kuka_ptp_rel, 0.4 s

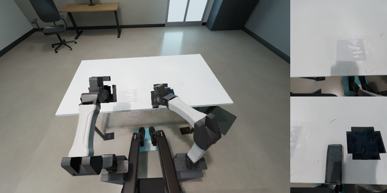R joints 28 96 77 -27 18 19, 400 -79 97, 72 4 -69, 5 -100 -1, 74. L joints 0 76 89 -55 0 0, 334 253 238, 75 1 -67, 1 -100 -1, 74. Camera -120 27 810, 63 0 -78, -3 -100 -2

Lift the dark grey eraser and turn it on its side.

R: PTP_REL {A1 0.64, A2 1.36, A3 -0.12, A4 1.13, A5 0.29, A6 0.38}
